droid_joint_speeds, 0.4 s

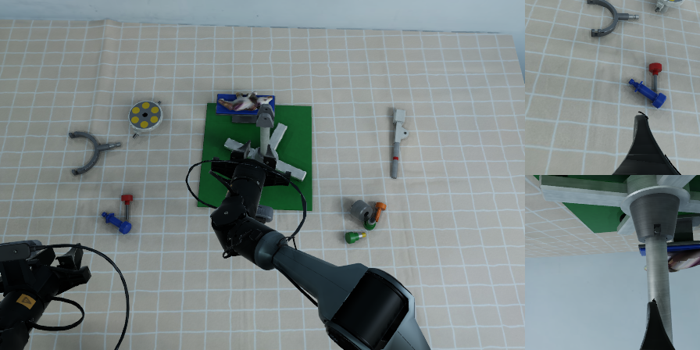R joints 53 116 -79 -79 53 -65, 429 -29 130, 87 -14 -47, 17 98 3, 32. L joints 1 34 -24 -5 36 -6, 208 294 162, 74 -3 -67, 10 -98 15, 44. Camera 32 -47 927, 40 1 -92, 3 -100 0

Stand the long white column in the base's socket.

[0.03, 0.09, -0.21, 0.18, 0.18, -0.12, 0.67, -0.01, 1.05, -0.75, -0.11, 0.36, 0.14, 0.56]
